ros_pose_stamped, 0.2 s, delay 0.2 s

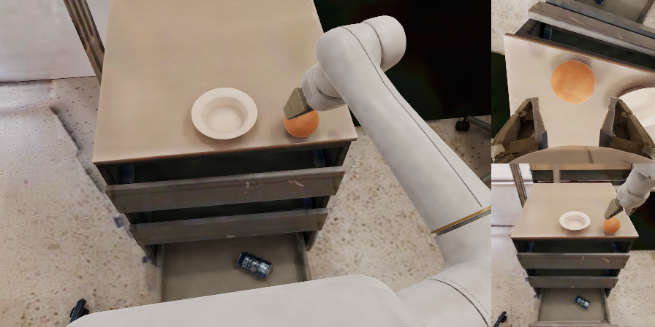R 660 -222 112, 36 8 -93, -24 97 -1, 85. Camera 135 -2 760, 53 -8 -84, -15 -99 0
pose: {position: {x: 0.6604, y: -0.2224, z: 0.1124}, orientation: {x: -0.121, y: 0.975, z: 0.019, w: 0.185}}
gripper: {position: 0.0852}

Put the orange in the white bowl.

pose: {position: {x: 0.6730, y: -0.2191, z: 0.0769}, orientation: {x: -0.121, y: 0.976, z: 0.021, w: 0.182}}
gripper: {position: 0.1202}
